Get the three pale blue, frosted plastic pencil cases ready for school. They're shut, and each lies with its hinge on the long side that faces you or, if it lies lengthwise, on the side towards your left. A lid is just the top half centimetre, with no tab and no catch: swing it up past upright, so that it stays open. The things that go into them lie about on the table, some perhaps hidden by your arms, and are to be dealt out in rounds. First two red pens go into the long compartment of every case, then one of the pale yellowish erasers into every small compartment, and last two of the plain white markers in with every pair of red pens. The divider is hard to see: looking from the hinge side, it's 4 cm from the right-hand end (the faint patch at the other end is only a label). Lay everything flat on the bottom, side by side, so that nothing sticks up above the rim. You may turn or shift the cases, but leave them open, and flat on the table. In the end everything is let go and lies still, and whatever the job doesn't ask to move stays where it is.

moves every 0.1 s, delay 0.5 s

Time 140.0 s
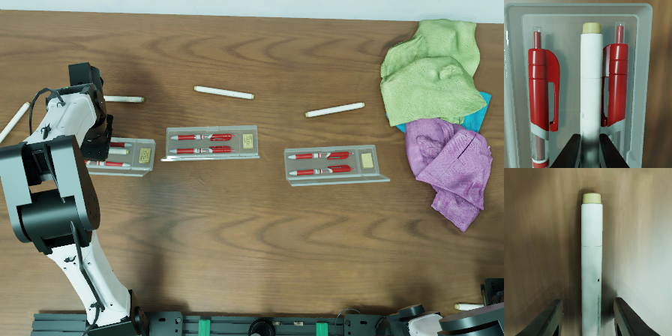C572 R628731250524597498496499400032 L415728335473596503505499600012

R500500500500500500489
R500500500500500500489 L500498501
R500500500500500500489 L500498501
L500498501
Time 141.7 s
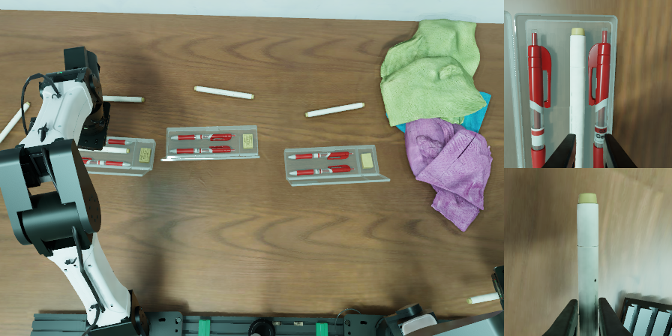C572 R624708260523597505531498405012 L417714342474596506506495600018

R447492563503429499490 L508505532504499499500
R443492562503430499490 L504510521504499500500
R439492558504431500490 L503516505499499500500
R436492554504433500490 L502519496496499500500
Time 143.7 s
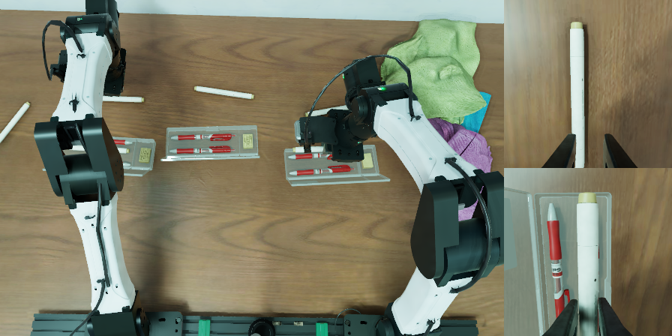C572 R543716331473596505495494600012 L423716369476596513504487599018

R498507493497500500490 L496498499
R498505494 L496498499
R498505495 L496498499
R498505495 L496498499
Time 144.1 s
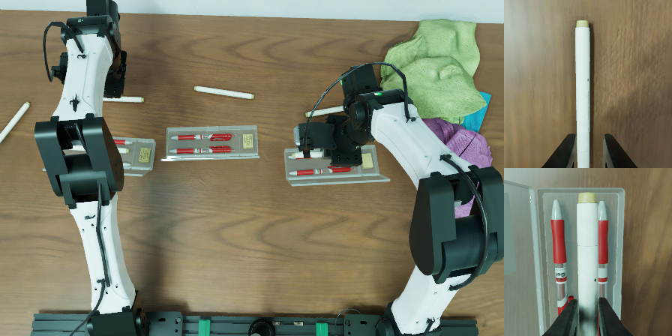C572 R543718330473596505494493600012 L423717368476596512504488599018

R498505495 L496498499
R498505495 L496498499
R498505495 L496498499
R498504495 L496498499
R498503495 L496498499
R498503495 L496498499
R498503495 L497498499
R498503495 L498498499
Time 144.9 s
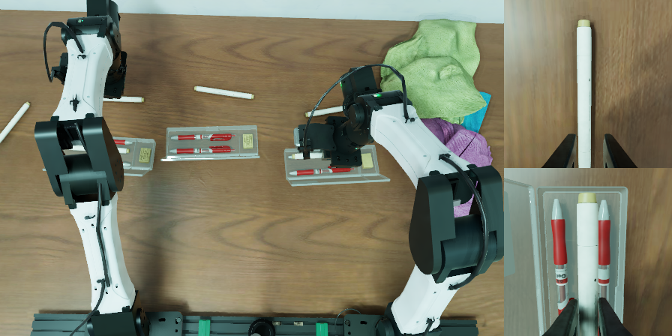C572 R543719330473596504494494600012 L423717368476596512504488599018

R498503496 L499498499
R499502498
R499501499
hold
hold
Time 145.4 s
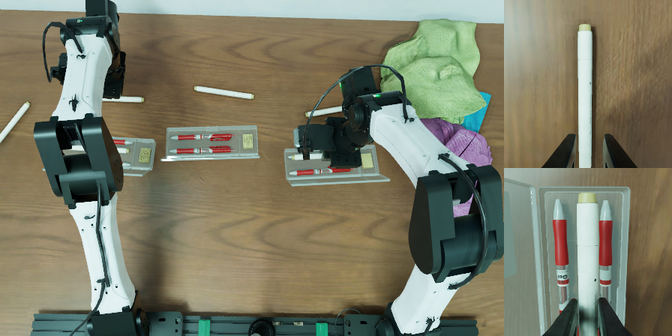C572 R543719329473596503494495600012 L423717368475596512504489599018

hold
L500498500
L500498500
L500498500
L500498500
L500498500
L500497501
L500497501
L500497501
R500502501 L499501501501500500514
R500505501499500500490 L499505501500500500514
R501510500 L498514502500500500508
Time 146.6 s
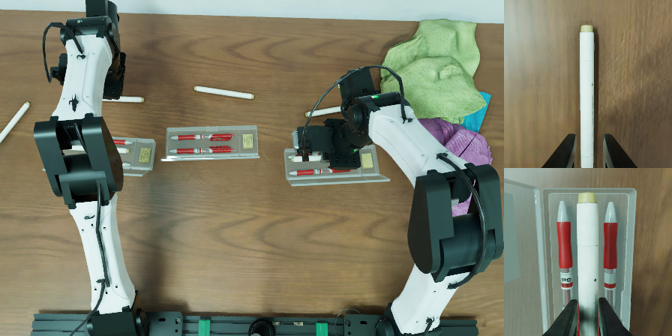C572 R543720329473596503494496600012 L423717368475596512505489599018

R501513501498500499490 L498521503
R501515502 L498529502
R501516502498500499490 L498533500
R501514502 L498529499
R501512502 L499525497
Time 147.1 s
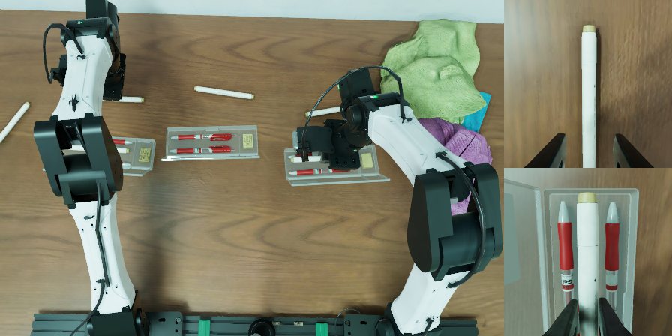C572 R543722328473596501494497600012 L422718368475596512505489599031

R501508504500500499490 L499518498
R501507502 L500513499
R502504498499500498490 L500511500
R502501496498500498490 L501511499
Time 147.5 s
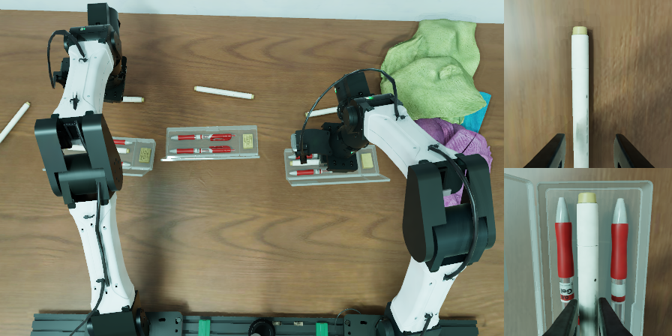C572 R543727328474596497494501600012 L421724369475596514505487599032

R502499495498500498490 L501511499
R503499495498500498490 L501511499
R504499502500501499490 L501511499
R505499508503501500490 L501511499
